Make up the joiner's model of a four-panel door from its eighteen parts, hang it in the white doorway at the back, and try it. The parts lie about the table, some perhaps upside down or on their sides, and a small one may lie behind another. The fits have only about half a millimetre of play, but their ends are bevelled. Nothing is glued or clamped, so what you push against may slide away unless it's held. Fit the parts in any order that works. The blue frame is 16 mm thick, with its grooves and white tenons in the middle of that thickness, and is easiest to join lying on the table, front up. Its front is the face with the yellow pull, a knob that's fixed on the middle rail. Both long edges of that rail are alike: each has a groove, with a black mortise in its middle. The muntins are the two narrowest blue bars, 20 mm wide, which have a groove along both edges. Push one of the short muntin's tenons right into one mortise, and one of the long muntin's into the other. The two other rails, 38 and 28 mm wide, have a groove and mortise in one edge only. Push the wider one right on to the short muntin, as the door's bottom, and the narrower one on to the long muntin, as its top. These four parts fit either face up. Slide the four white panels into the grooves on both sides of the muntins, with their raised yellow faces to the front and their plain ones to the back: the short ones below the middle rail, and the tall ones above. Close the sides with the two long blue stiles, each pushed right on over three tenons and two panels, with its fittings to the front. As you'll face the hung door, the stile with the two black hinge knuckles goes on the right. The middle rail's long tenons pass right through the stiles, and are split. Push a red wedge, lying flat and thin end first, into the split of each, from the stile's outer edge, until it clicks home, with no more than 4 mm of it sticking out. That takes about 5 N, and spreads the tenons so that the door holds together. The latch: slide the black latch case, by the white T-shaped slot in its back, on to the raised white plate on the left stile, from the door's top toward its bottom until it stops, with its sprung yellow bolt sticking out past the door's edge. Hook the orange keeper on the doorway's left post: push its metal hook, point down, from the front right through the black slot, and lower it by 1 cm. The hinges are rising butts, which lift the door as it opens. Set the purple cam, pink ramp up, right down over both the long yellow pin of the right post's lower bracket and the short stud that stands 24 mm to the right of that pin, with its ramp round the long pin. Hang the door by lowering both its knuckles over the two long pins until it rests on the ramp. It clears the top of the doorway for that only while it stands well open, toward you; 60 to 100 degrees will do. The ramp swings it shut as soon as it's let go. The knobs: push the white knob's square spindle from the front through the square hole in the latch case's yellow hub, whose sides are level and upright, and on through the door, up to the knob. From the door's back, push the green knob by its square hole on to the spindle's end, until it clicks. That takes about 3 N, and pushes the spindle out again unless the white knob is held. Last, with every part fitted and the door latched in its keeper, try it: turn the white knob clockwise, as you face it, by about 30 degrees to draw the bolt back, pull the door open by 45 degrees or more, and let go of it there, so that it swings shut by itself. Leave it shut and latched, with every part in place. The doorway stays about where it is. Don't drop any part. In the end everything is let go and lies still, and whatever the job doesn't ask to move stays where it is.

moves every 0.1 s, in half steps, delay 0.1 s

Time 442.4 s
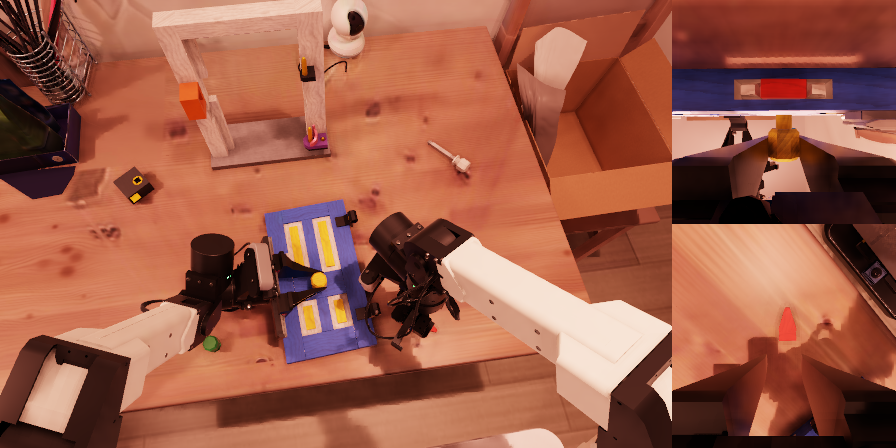C566 R538680288513599493442502418028 L495679302592533519480500598026

R512506489494498497500 L490532498489492510490
R509502491 L490534498489492510490
R508500494 L490532498491492509490
R508500494 L490532498491492509490
R508500494 L490532498491492509490
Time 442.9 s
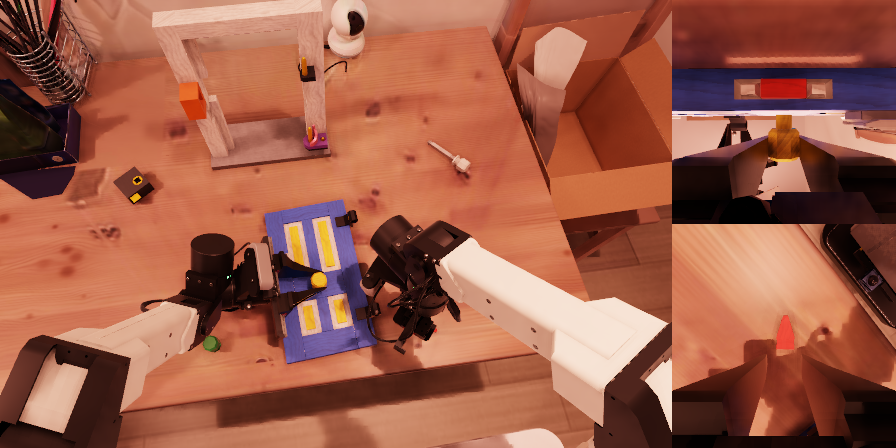C566 R538681287514599492444501417028 L495679302592533519480500598026

R508500494 L490532498491492509490
R506498495 L490532498489492510490
R504498495 L490532498489492510490
R504500498 L490532498489492510490
L490532498491492509490
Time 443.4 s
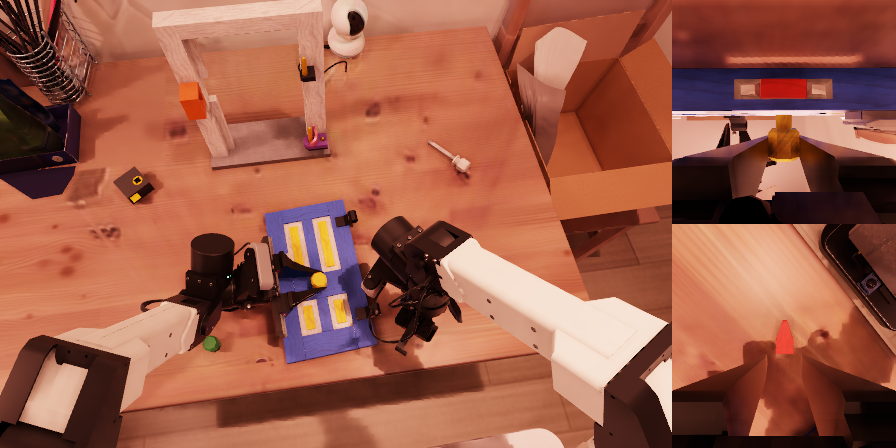C566 R539681286515598490444500417028 L495679302592533519480500598026

L490532498491492509490
L490532498491492509490
L490532498491492509490
R499508498 L490532498489492510490
R499518498 L490532498489492510490
R498514501 L490534498489492510490
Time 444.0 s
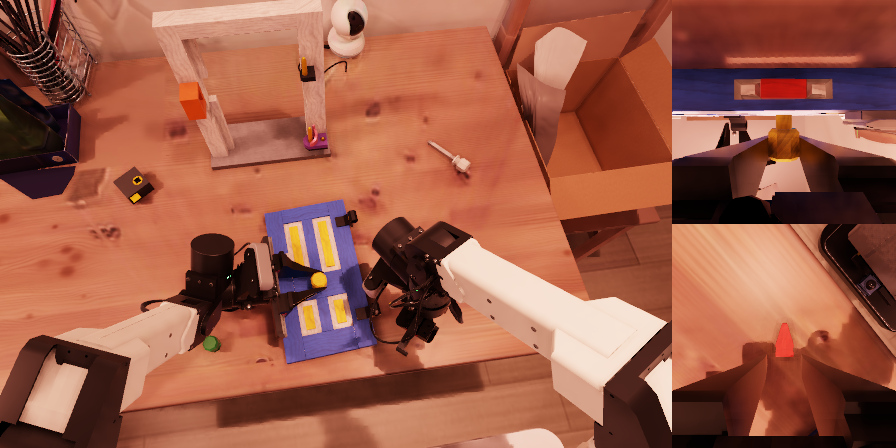C566 R540682286515598490443500418028 L495679302592533519480500598026

R497516504 L490532498491492509490
R498516501 L490532498491492509490
R498516501 L490532498491492509490
R499514503 L490532498489492510490
R499516503 L490532498489492510490
